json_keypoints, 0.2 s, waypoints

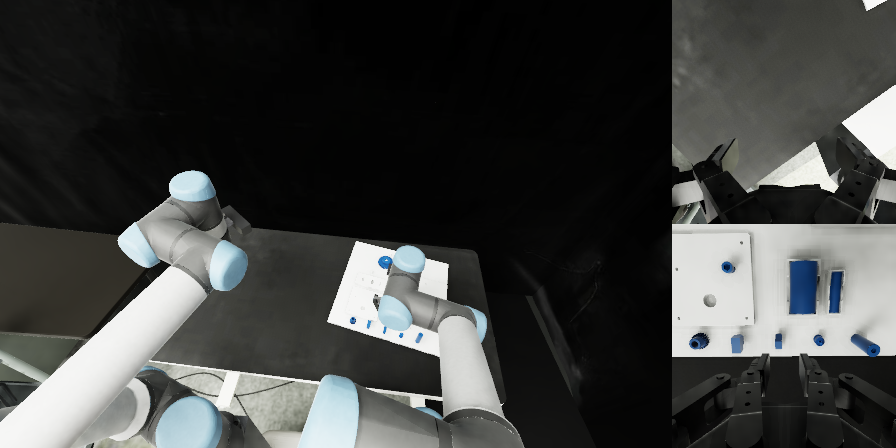R 328 -222 107, -1 0 -100, -27 -96 0, 27. L 336 247 307, 3 0 -100, -68 -74 -2, 85. Camera -127 -43 964, 70 1 -71, 3 -100 3
{"right": {"points": [328.8, -221.7, 227.3, 334.1, -199.2, 107.2, 321.4, -244.8, 107.4]}, "left": {"points": [332.3, 246.1, 426.6, 300.0, 207.9, 305.6, 371.0, 285.2, 307.7]}}

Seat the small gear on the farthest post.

{"right": {"points": [348.5, -147.9, 216.8, 354.8, -124.8, 96.8, 342.1, -170.6, 96.7]}, "left": {"points": [332.3, 246.1, 426.5, 300.0, 207.9, 305.5, 370.9, 285.2, 307.6]}}
